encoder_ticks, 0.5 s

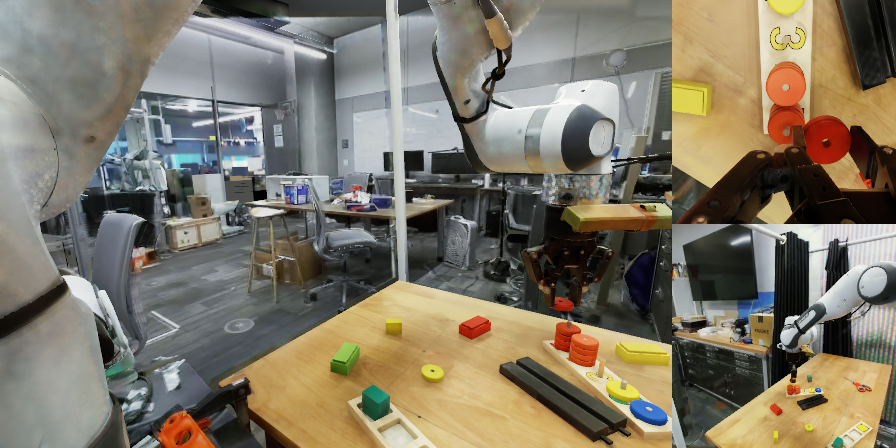R joints -20 39 10 -93 -8 132 -55, 682 -136 114, 2 0 -100, -74 67 -2, 35. Camera 43 -293 366, 64 74 -20, 76 -65 -3
1816,2491,2166,988,1955,3550,1419,35

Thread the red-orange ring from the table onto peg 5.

1824,2580,2164,1112,1949,3501,1397,0
